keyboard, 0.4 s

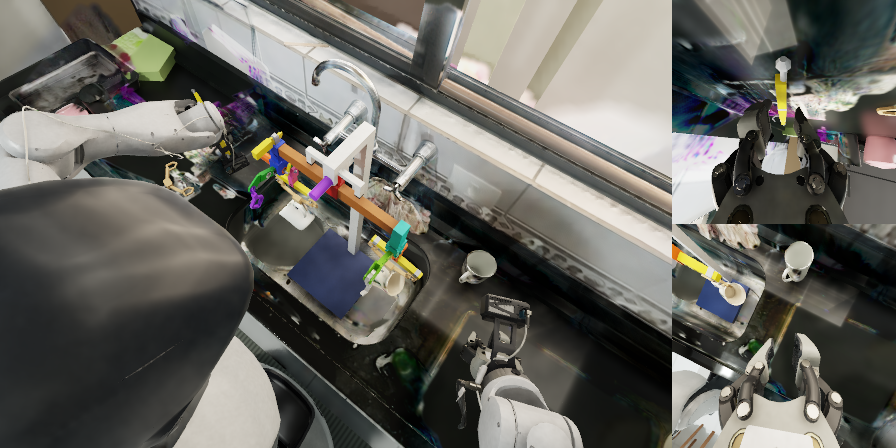R 274 726 125, 14 77 63, 97 1 -23, 27. L -351 888 729, -11 85 51, -85 18 -49, 28. Camera 931, 0 89 45, 100 0 0

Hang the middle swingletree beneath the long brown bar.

L> f7 w5
